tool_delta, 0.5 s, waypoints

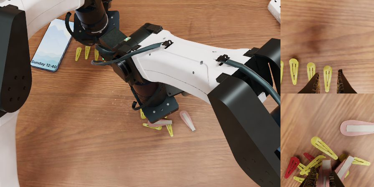R 3 663 287, 12 99 7, 44 0 -90, 17. L -126 658 472, 0 98 20, 100 0 0, 18. Camera 699, -5 90 44, 100 6 0

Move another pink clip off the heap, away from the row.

R501492478506498501483 L507501484498504500499
